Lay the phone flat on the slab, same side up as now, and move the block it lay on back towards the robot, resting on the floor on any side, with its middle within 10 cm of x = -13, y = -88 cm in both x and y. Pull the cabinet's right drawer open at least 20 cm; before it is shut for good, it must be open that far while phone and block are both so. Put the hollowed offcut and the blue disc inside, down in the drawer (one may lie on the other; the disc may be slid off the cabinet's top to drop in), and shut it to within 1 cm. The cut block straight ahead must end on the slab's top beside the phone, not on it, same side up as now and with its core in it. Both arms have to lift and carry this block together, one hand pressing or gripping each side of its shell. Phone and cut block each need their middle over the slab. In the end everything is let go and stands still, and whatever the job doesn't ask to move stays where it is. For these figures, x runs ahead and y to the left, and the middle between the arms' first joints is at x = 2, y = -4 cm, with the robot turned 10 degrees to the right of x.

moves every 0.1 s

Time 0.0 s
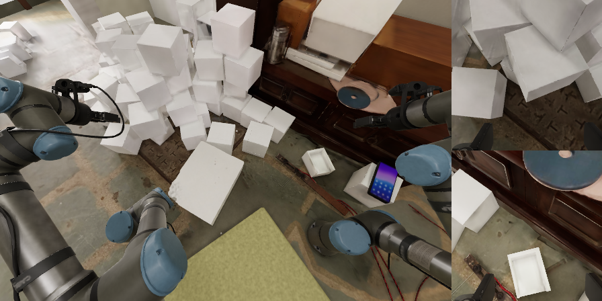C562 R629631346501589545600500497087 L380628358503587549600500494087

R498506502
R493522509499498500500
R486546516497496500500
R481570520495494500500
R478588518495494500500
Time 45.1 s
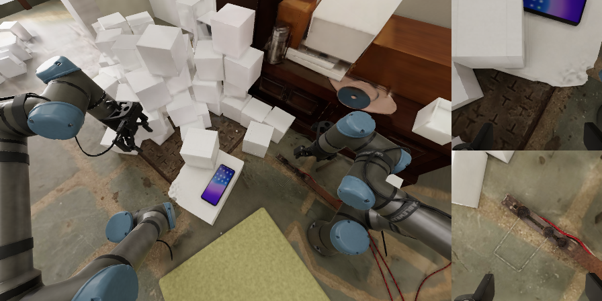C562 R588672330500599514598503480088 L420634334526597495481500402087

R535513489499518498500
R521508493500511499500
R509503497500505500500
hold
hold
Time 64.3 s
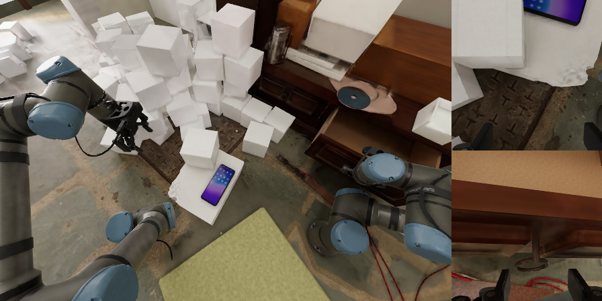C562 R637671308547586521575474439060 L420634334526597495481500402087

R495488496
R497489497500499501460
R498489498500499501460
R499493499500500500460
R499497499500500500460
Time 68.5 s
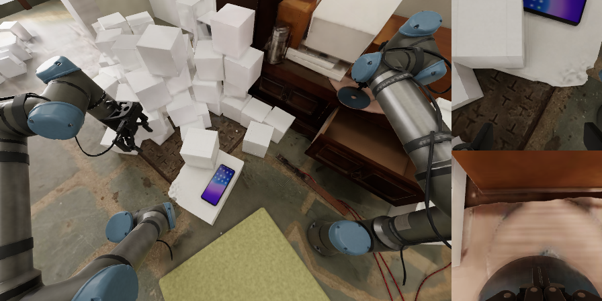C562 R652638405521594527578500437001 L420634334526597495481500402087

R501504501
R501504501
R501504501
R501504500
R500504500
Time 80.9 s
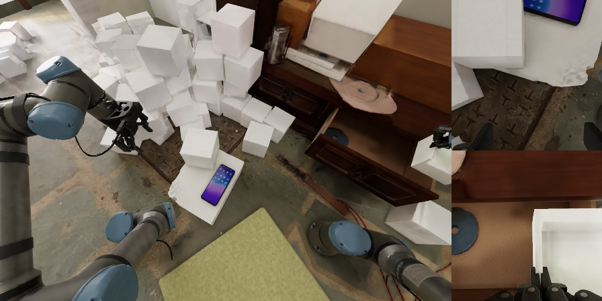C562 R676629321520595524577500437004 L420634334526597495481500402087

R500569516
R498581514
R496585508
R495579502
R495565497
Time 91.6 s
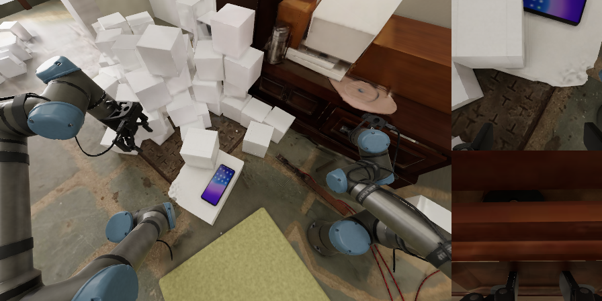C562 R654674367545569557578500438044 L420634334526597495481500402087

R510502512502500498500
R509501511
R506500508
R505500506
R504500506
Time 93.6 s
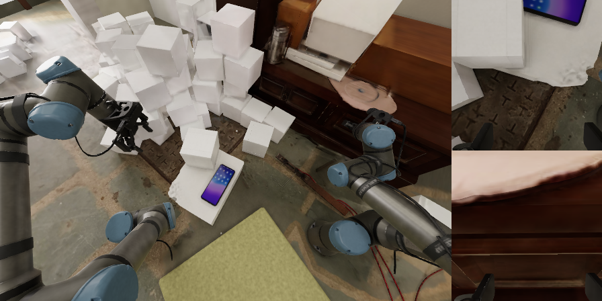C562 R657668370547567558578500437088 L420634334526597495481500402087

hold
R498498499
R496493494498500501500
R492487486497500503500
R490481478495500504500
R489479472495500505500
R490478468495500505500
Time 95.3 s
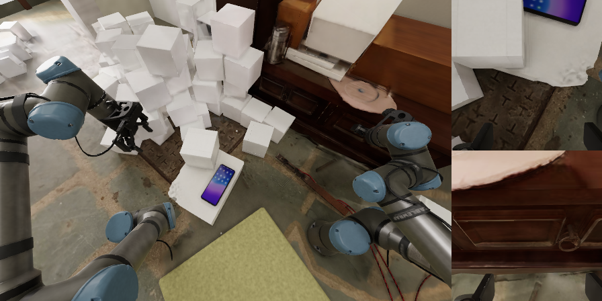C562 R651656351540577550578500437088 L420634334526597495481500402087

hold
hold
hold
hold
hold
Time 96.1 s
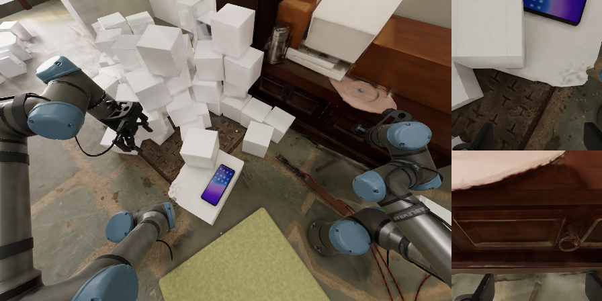C562 R651656351540577550578500437088 L420634334526597495481500402087

done
